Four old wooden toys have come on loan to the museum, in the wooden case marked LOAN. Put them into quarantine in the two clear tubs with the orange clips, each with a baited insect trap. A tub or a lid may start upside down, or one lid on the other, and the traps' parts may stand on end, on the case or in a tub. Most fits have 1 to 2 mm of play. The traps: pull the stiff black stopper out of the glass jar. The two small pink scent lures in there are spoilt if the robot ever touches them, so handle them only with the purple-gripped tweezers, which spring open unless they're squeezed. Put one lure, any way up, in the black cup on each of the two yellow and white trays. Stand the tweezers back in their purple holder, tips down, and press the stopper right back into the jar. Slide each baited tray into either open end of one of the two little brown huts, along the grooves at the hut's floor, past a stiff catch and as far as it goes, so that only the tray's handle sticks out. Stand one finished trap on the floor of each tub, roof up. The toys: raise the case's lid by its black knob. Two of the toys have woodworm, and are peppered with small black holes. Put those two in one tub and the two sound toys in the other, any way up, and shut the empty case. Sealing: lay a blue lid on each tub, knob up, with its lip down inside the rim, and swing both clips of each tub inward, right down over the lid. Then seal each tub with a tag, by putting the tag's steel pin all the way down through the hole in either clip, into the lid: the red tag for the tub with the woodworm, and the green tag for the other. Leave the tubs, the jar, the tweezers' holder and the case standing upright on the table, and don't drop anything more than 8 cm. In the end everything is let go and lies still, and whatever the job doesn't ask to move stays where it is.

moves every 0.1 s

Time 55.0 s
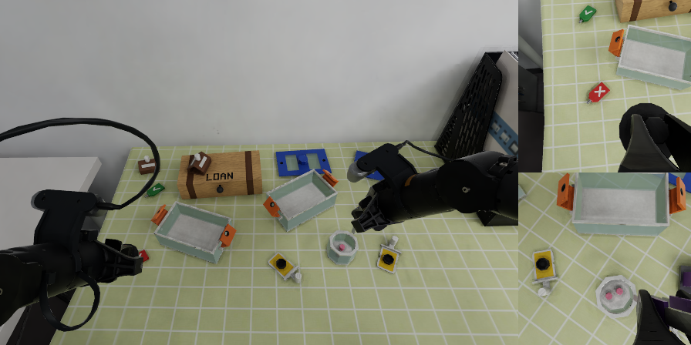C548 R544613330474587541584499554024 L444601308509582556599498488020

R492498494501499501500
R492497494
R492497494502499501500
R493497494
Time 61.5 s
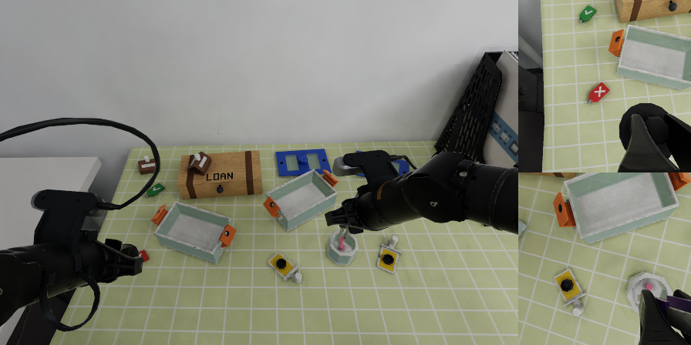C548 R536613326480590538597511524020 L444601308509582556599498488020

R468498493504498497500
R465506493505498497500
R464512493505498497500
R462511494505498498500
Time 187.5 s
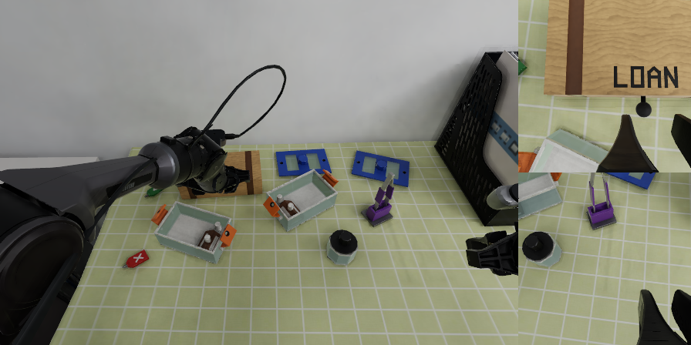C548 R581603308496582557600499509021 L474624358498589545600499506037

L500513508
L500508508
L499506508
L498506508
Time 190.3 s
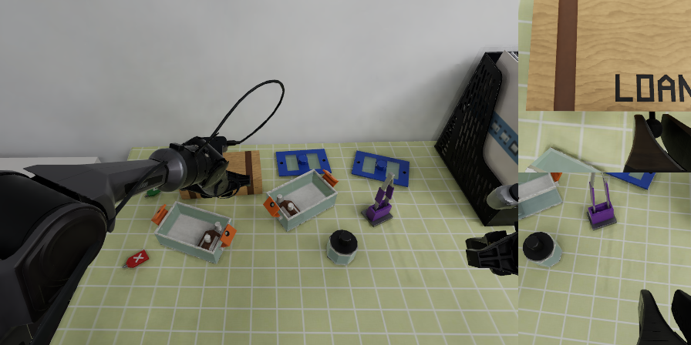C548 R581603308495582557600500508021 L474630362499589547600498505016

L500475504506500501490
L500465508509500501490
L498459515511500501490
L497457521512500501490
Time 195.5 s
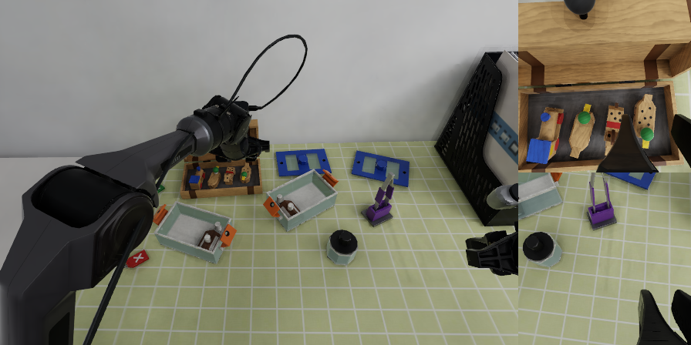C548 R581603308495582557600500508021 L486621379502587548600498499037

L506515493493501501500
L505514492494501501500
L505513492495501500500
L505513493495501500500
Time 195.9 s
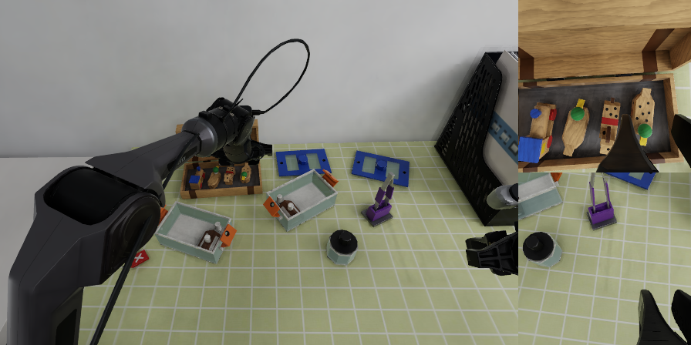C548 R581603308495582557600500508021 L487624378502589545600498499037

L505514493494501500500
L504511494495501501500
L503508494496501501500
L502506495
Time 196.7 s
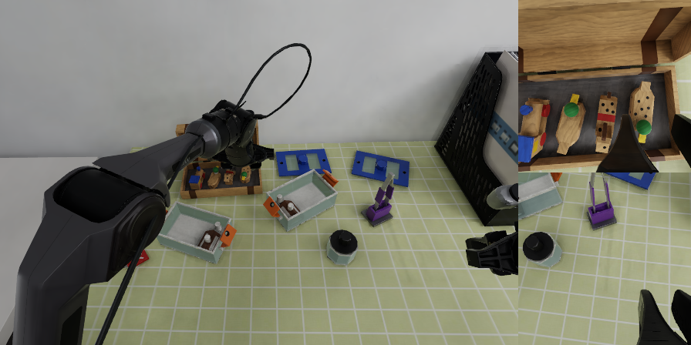C548 R581603308495582557600500508021 L488626377502591541600499498037

L501503497
hold
hold
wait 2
L499508502500503500500
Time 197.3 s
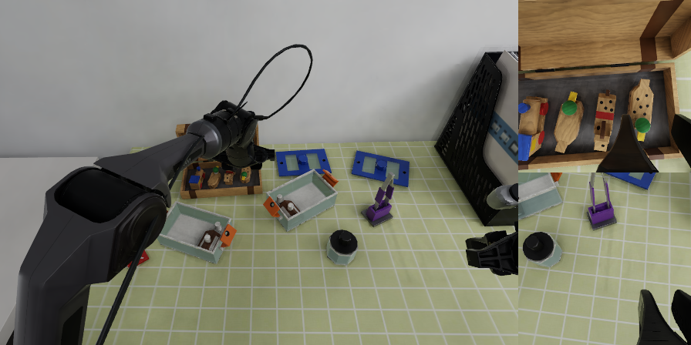C548 R581603308495582557600500508021 L488627376502591540600499497037

L499513504501506499500
L499517506501508499500
L499516507501508499500
L498511507502506499500
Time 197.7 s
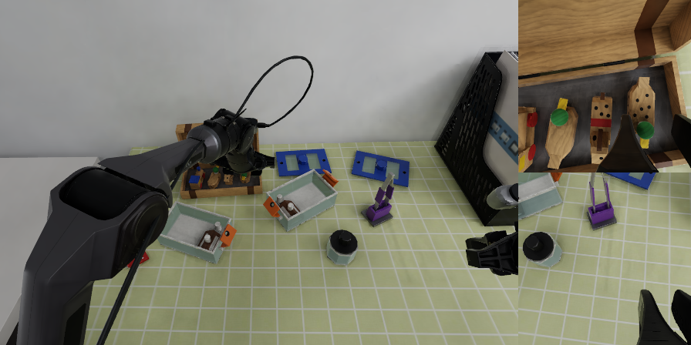C548 R581603308495582557600500508021 L489632376506592539599498489037

L498508507502503499500
L498507507
L498508507
L497508507
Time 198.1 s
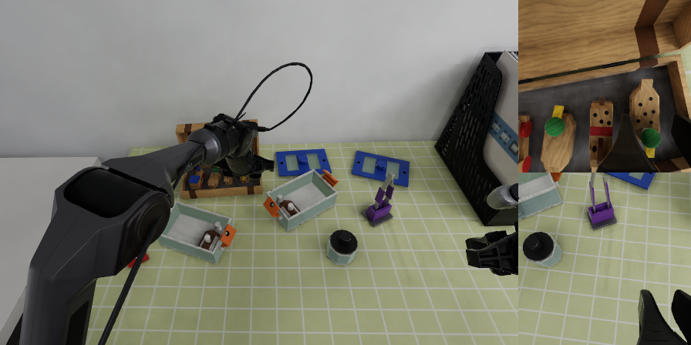C548 R581603308495582557600500508021 L489635377507592539599498486037

L497506507
L497503506
L498501505
L498499505
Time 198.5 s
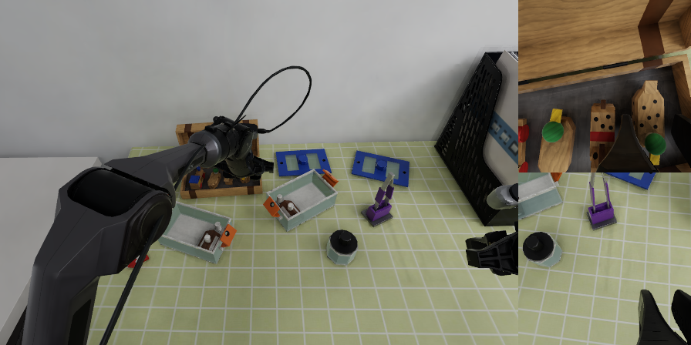C548 R581603308495582557600500508021 L489636377507592539599498487037

L498499505
L498500505
L498499505
L498499504
L499499503
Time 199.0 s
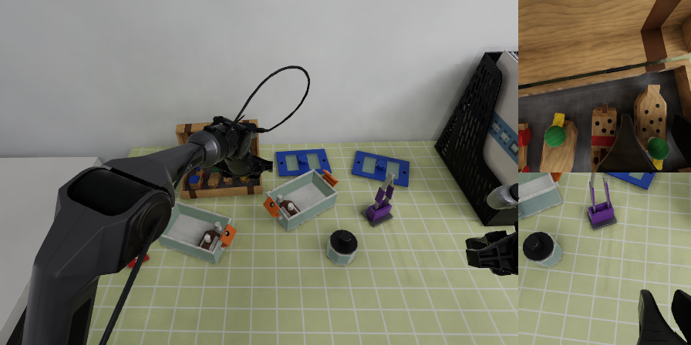C548 R581603308495582557600500508021 L489636378507591540599498487037

hold
hold
hold
L500499500500500500481
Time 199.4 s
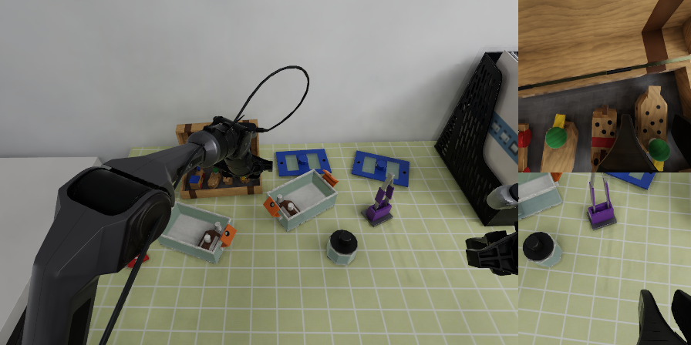C548 R581603308495582557600500508021 L489636379507591540599498487033

L500500500500500500481
L500500500500500500489
L500500500500500500495
L500500500500500500495
L500500500500500500495
L500500500500500500505
hold
L500489499
L500478499
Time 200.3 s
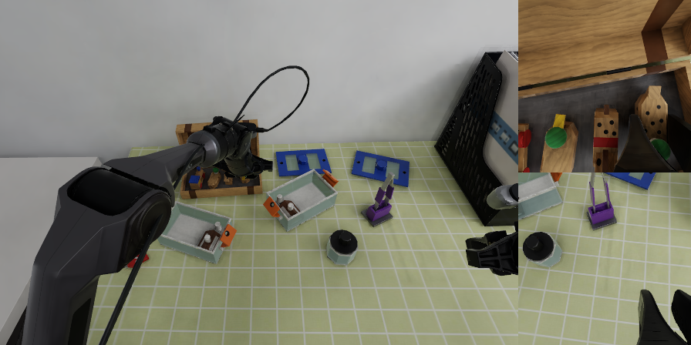C548 R581603308495582557600500508021 L489636379508591540599498487023

L505464496500498499500
L509452494500497499500
L522460489500494497500
L534473483499491495500
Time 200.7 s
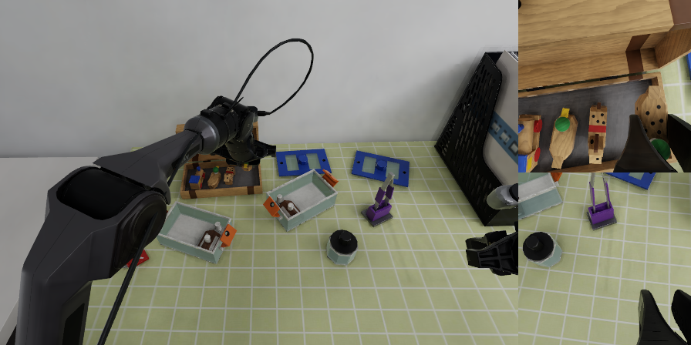C548 R581603308495582557600500509021 L492624378508591541600495491023

L542486479499489494500
L531492484499492497500
L529493485500491497500
L531494485500490497500
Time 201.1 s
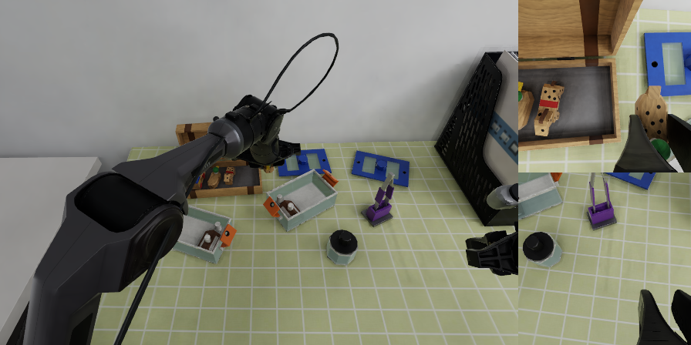C548 R581603308495582557600500509021 L504621373509590542599489501023

L535494483499488496500
L527496486499492498500
L528496485499492498500
L529496485500491497500
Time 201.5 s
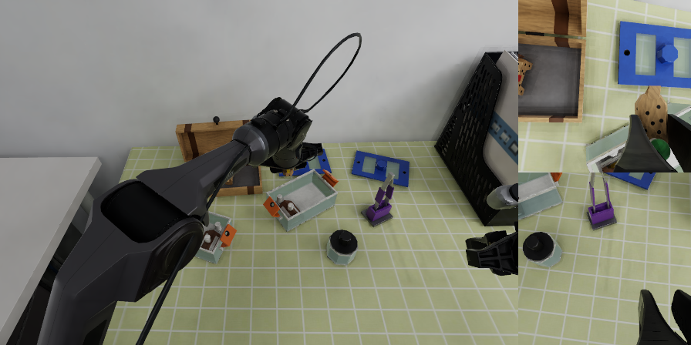C548 R581603308495582557600500509021 L514620369510590543598484511023

L530496486500489497500
L527496486499491498500
L521501488499493499500
L515505490499494500500
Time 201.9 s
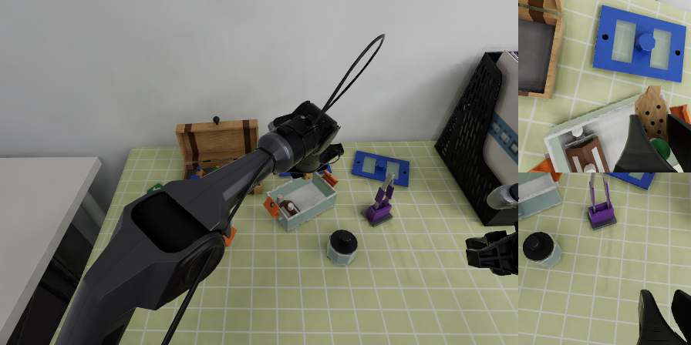C548 R581603308495582557600500509021 L523620366509589544596480519023

L511507492500495500500
L509506493500496500500
L508504494500496500500
L507503495500497500500
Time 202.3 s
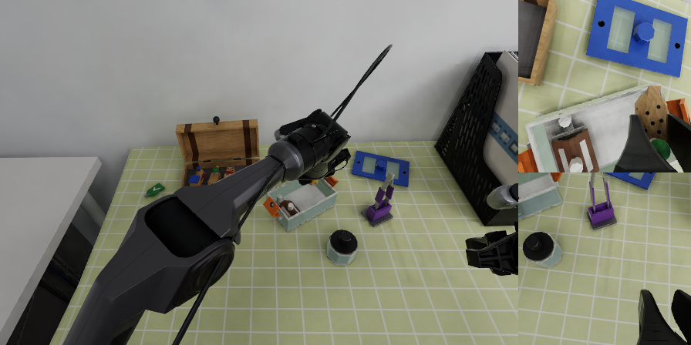C548 R581603308495582557600500509021 L527622364509589544595479524023

L507502495
L507502495500497501500
L506502495500497501500
L503501495
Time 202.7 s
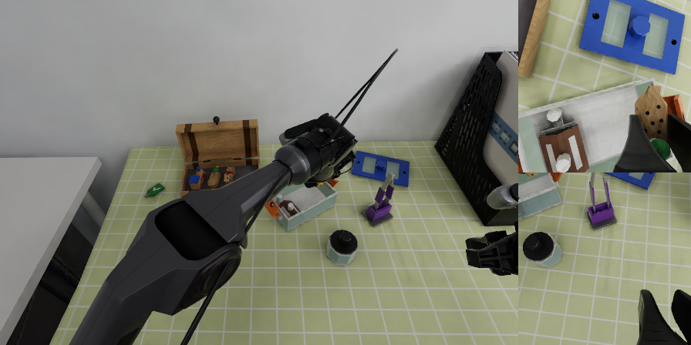C548 R581603308495582557600500509021 L529623363509589544594478526024

L501500496
L499499497
L499499497
L498499497
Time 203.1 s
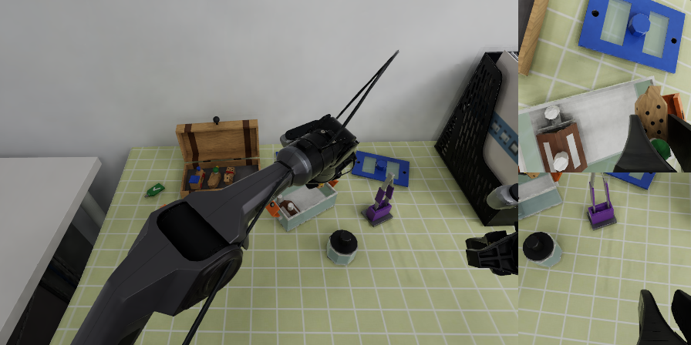C548 R581603308495582557600500509021 L530624363509589544594478526024

L498499497
L499499498
L499499498
hold
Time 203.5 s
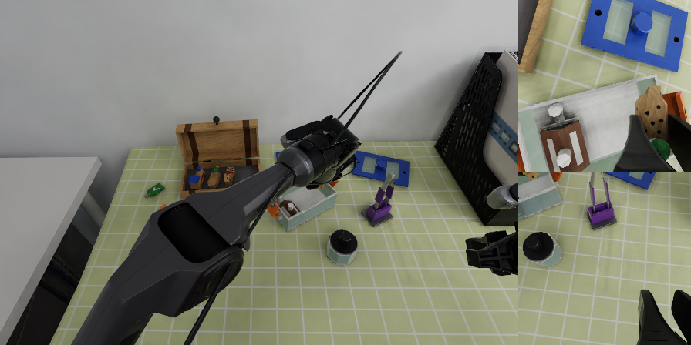C548 R581603308495582557600500509021 L529624363507589544594479527024

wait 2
L500502500
L500505500
L500508500
L501510501
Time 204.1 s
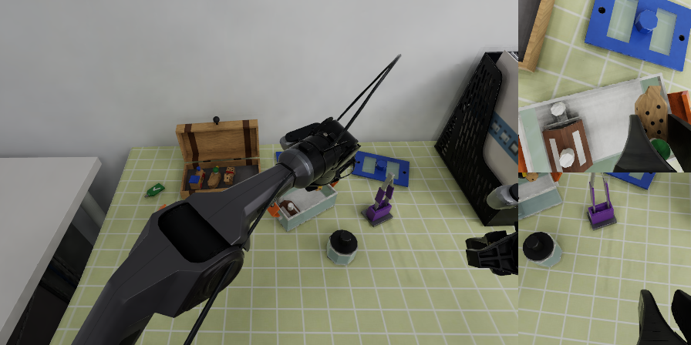C548 R581603308495582557600500509021 L529625362506590544594480527024

L503510502
L503510502
L503512502
L503514501
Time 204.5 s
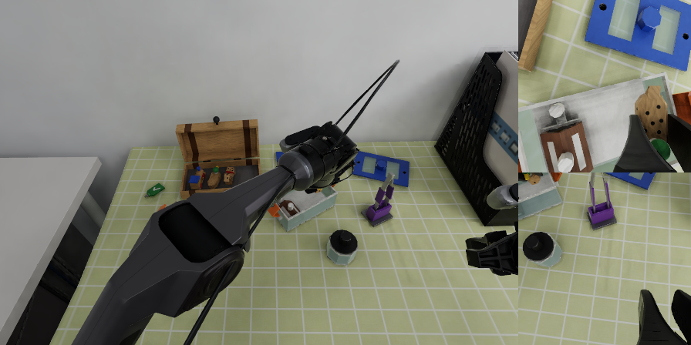C548 R581603308495582557600500509021 L529627362506590544594480527024

L502511501
L503511501
L503511502
L503512502
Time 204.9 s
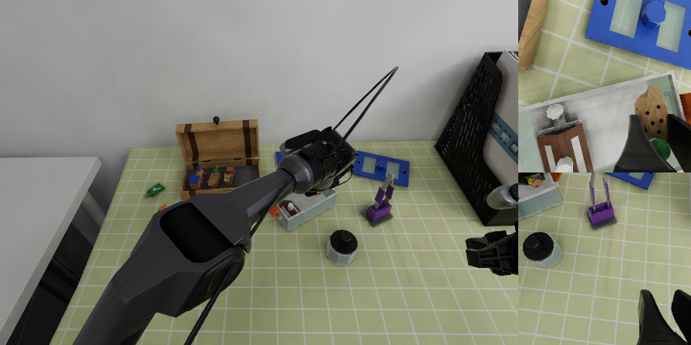C548 R581603308495582557600500509021 L529629362506589544594480527024

L503513501
L502513501
L503513501
L503513502
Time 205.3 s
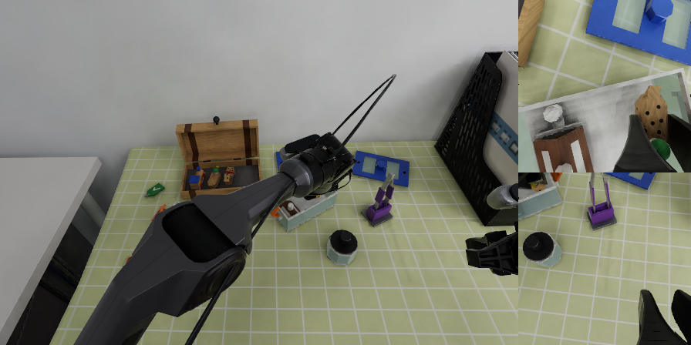C548 R581603308495582557600500509021 L529632362506589544594480527024

L503513502
L502511501
L502510501
L502510501
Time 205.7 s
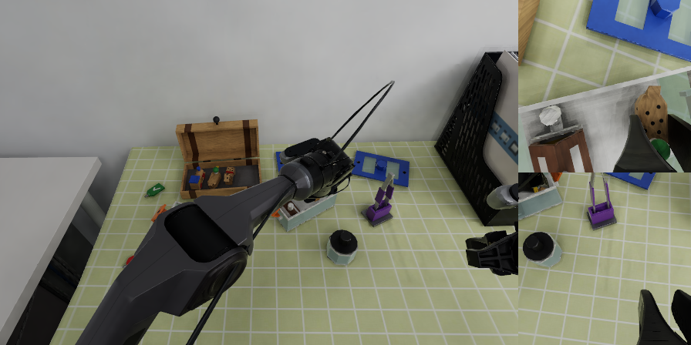C548 R581603308495582557600500509021 L529635362506589544594480527024

L502508501
L502506501
L502505501
L503504501
L502504501
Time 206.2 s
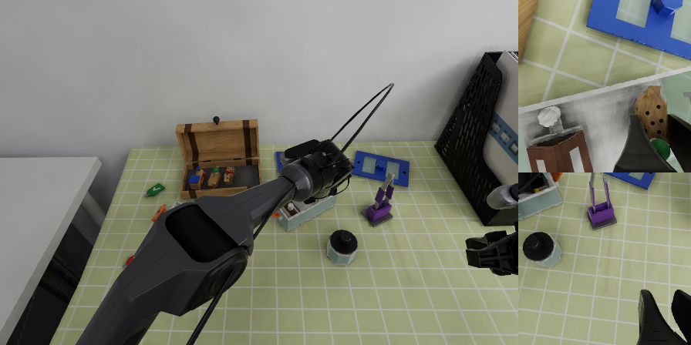C548 R581603308495582557600500509021 L529636362506589544594480527024

L502504501
L502503501
L501502500
hold
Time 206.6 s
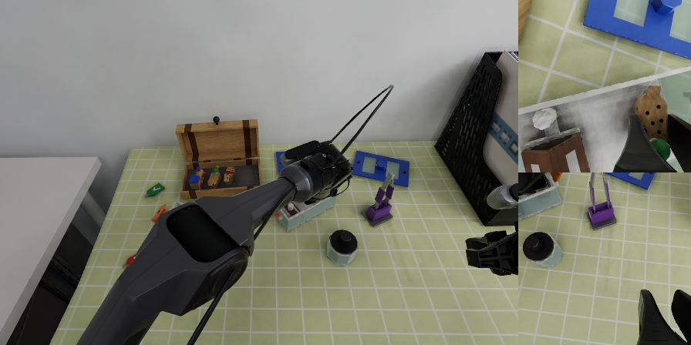C548 R581603308495582557600500509021 L529636363507589545594479527024

hold
hold
hold
L500500500499500500514
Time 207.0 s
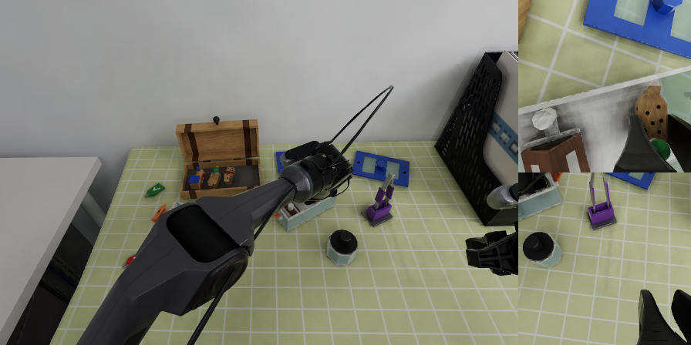C548 R581603308495582557600500509021 L529637363507589545594479527026

L500500500499500500507
hold
hold
hold
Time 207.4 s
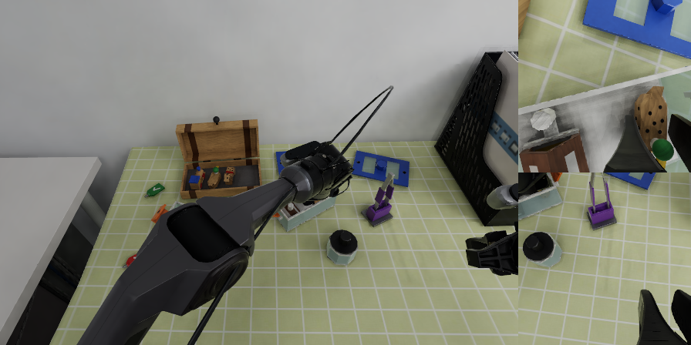C548 R581603308495582557600500509021 L530637363507589545594479527031

hold
hold
L498484495
L498467491
